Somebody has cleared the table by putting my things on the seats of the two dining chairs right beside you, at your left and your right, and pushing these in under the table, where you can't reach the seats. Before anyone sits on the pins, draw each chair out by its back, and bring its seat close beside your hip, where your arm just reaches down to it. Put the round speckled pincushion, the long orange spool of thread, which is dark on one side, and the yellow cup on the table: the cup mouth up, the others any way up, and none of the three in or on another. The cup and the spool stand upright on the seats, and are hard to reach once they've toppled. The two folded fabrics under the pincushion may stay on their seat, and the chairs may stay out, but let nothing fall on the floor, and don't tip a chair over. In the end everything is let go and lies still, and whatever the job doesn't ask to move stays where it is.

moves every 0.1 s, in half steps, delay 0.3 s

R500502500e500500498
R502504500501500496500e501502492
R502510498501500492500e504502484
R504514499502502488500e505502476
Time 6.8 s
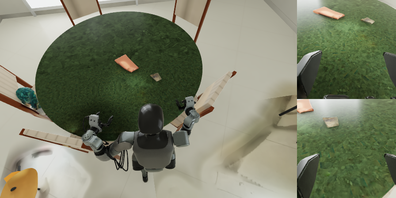C562 R552723373473531591596506526082e548734304 L429703335533528590594493468082e431721279

R504514499504502484500e508502469
R504512499506502483500e511502463
R502512498508502483500e512500457
R503510496510504485500e510498453
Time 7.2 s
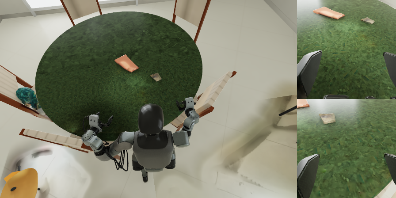C562 R553726372477533592597501524082e548734300 L429703335533528590594493468082e431721279

R501506494513506490500e511496447
R501502490517508494500e510492443
R502498488518512500500e510488439
R506494483519516507500e508484439
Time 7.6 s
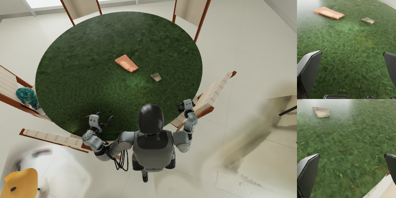C562 R554730371484532593597490520082e550734291 L429703335533528590594493468082e431721279

R511492477518522513500e508480439
R520492472518528519500e504478438
R529494468515534522500e504474440
R538498461512540528500e504470442
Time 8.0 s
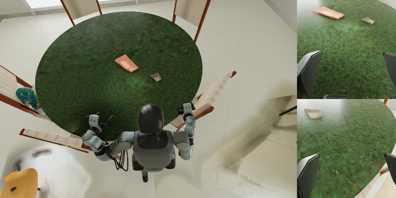C562 R556731368492526596599489511082e551732281 L429703335533528590594493468082e431721279

R547504454508544531500e501468444
R554510447506548533500e501468450
R558516441502550531500e498466453
R559522439498550530500e499468460
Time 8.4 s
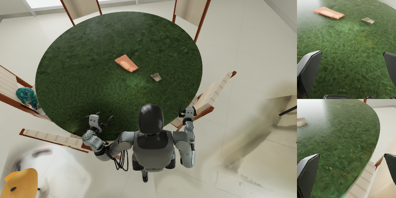C562 R562733360514520597599504485082e552727270 L429703335533528590594493468082e431721279

R555524439494546527500e499470466
R550526440493542523500e498472469
R542522445493536519500e499476476
R532516456494530513500e500480482
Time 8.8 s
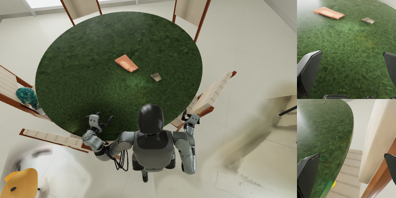C562 R571737351535525590590519460082e552722263 L429703335533528590594493468082e431721279

R522510469495520507500e500486488
R512504483497510504500e501492494
R507498491
R507496495
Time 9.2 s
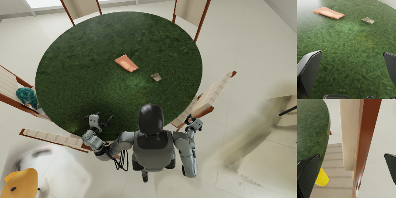C562 R577741342550534580576526441082e551718259 L429703335533528590594493468082e431721279

R507496495
R507496495
R507496495
R504494497
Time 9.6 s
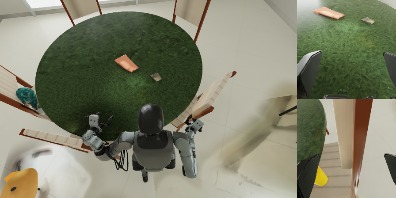C562 R577742342551535579575527440082e551718258 L429703335533528590594493468082e431721279

R502496498
hold
hold
hold
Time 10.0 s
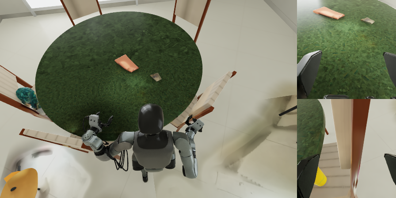C562 R578741341551535579575526439082e552717258 L429703335533528590594493468082e431721279

R524508517498500498500
R544514532497500496500
R554522535493502495500
R545526528492504499500
R533524525
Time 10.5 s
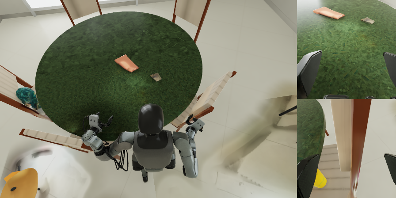C562 R580741343551533579576526440082e553718260 L429703335533528590594493468082e431721279

R525520522
R520516519
R516512516
R514510514
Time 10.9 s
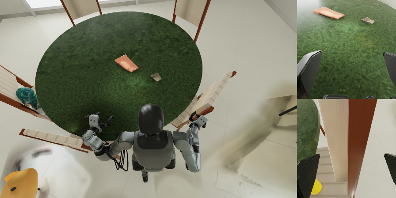C562 R587744349552535578576523439082e558721266 L429703335533528590594493468082e431721279

R512508514
R512508514
R512508514
R511506512
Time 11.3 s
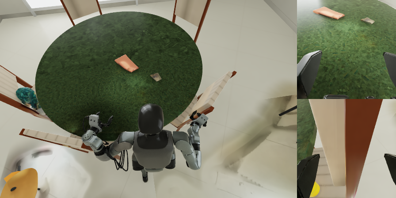C562 R589746352553536577575523438082e559723269 L429703335533528590594493468082e431721279

R507504507
R504502503
hold
hold
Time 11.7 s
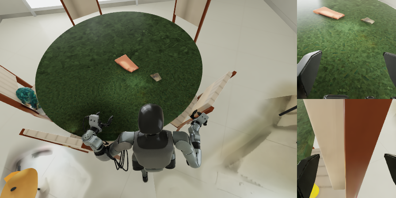C562 R590747353553536577575523438082e560724272 L429703335533528590594493468082e431721279

hold
hold
hold
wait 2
R500500500500500500460
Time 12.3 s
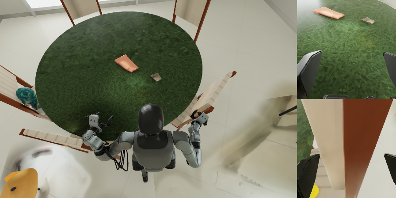C562 R591747354553536577575523438082e560724272 L429703335533528590594493468082e431721279

R500500500500500500460
R500500500500500500460
R500500500500500500460
R500500500500500500463
R500500500500500500478
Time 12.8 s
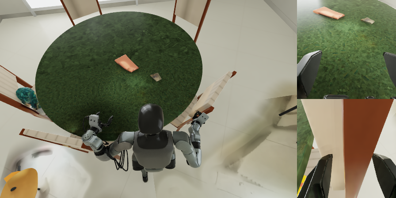C562 R591747354553536577575523438037e560724272 L429703335533528590594493468082e431721279

R500500500500500500478
R500500500500500500478
R507500493
R514500486
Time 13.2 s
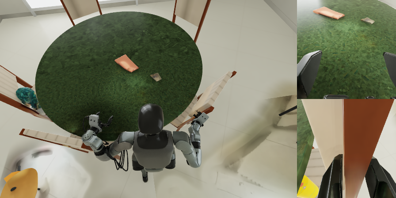C562 R591747354552536577575523438023e560724272 L429703335533528590594493468082e431721279

R521498479
R526498471
R536498460502506498490
R545498454502510498490
R550498446500512498490
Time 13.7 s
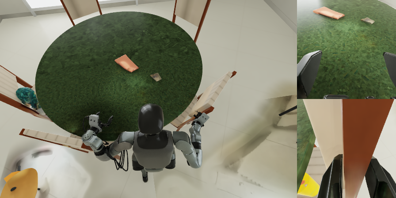C562 R591747353549536579578523442023e561723271 L429703335533528590594493468082e431721279

R552498442500512498490
R553498438500512498490
R551500436498514498490
R551500434498516498490
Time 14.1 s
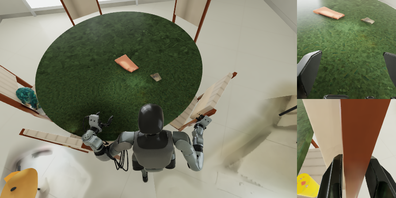C562 R594747349547535581579524443023e560720267 L429703335533528590594493468082e431721279

R554500431498516498490
R556498429500516498490
R556498425499518496490
R556498425499518496490
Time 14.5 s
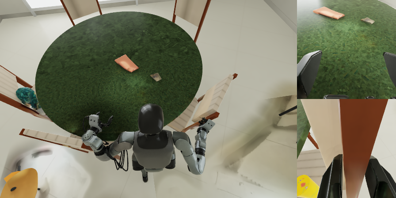C562 R597747341545535582580525445023e559716262 L429703335533528590594493468082e431721279

R557498423499518496490
R557498423499518496490
R557498421496520497490
R555500419496520497490
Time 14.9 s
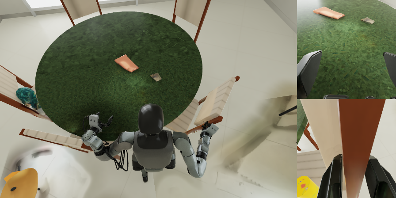C562 R601747335545535582580526446023e558714259 L429703335533528590594493468082e431721279

R556498417497520496490
R558500415497520496490
R558500411495520495490
R557500409495520495490
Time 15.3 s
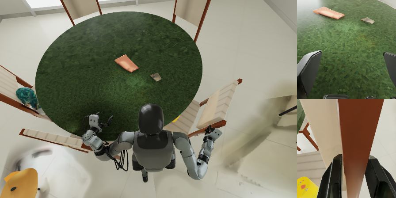C562 R604747328545534583580527446024e557711256 L429703335533528590594493468082e431721279

R557500405494520497490
R557500403494522497490
R558500401492522497490
R558500399493522495490
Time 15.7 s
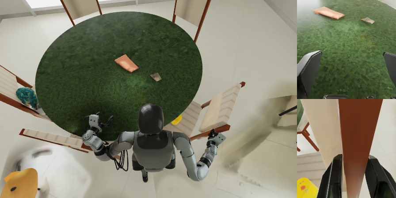C562 R609747320544533583580527447023e556710255 L429703335533528590594493468082e431721279

R556500397493522495490
R557500393493522495490
R555500392492522497490
R549500408490522497490
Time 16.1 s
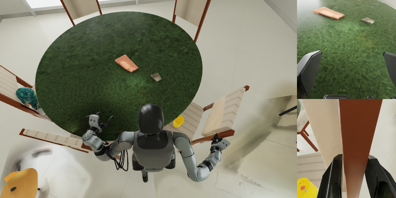C562 R613747313545532583580528447023e556709254 L429703335533528590594493468082e431721279

R544500413492522497490
R541500419492522497490
R541500417492522497490
R539498418490522497490
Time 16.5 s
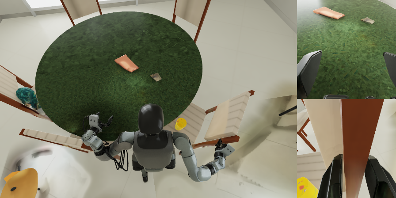C562 R617747305545532583580528446023e557708255 L429703335533528590594493468082e431721279

R534498428490522497490
R524498441492520497490
R517496450492520497490
R510496455492520497490
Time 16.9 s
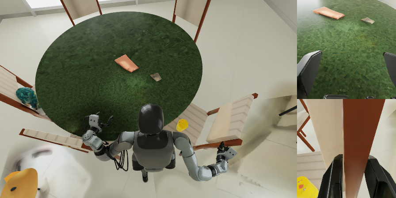C562 R619748301546532583579528445023e558709255 L429703335533528590594493468082e431721279

R508498459492518497490
R510498459492518497490
R514500455492518497490
R516500454492518499490
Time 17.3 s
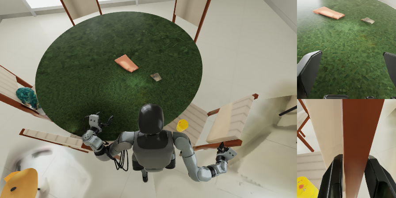C562 R618747300547532582579528445023e557708254 L429703335533528590594493468082e431721279

R518500454492518499490
R519500452492518499490
R521500452492518499490
R521500452492518499490
